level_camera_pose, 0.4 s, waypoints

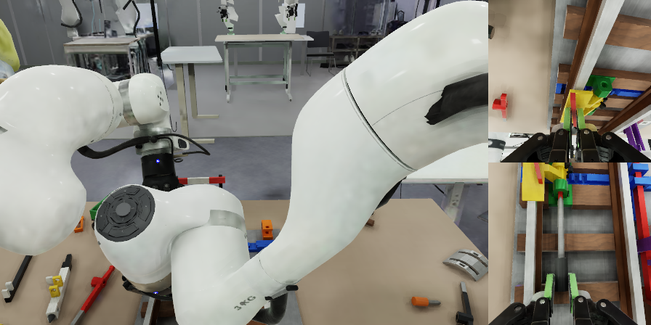R -138 513 509, -2 86 51, 100 -1 5, 16. L -184 482 683, 14 86 -48, 96 0 28, 5. Camera 557, 0 43 90, 100 1 0
R465628377498586551600499505016 L454621421514586452596500528005

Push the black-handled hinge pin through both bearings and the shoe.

R465628379498586551600499505000 L454621421514586452596500528000
